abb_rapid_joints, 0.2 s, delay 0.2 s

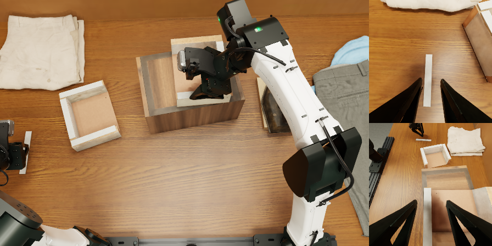R joints 20 118 117 -75 -37 -68, 375 0 231, -3 64 -77, 100 6 1, 58. L joints 53 99 55 -24 26 47, 277 494 54, 55 -1 -84, 1 -100 2, 36. Camera 27 23 907, 35 0 -94, -2 -100 -1
T_ROB_R: MoveAbsJ [20.3,118.1,117.0,-74.9,-37.4,-68.3], vmax, fine, tool0;
T_ROB_R: g_MoveTo 57.8;
T_ROB_L: MoveAbsJ [52.9,99.4,54.5,-23.6,25.8,46.8], vmax, fine, tool0;
T_ROB_L: g_MoveTo 36.3;

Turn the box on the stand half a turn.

T_ROB_R: MoveAbsJ [19.9,116.0,103.9,-66.2,-37.6,-70.1], vmax, fine, tool0;
T_ROB_R: g_MoveTo 59.2;
T_ROB_L: g_MoveTo 35.6;
